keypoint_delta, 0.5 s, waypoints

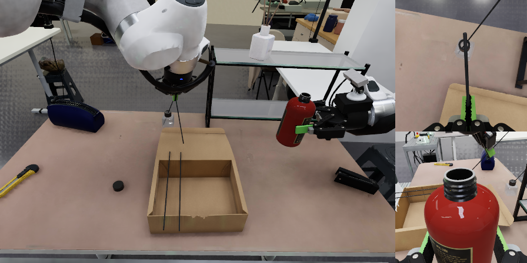R 279 334 476, -97 24 8, 9 0 100, 70. L -57 341 605, -13 86 49, 97 0 25, 3. Camera 554, 3 62 78, 100 -4 0

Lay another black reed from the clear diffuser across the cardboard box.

R500500500504500540497499460 L581544387527534370534534379
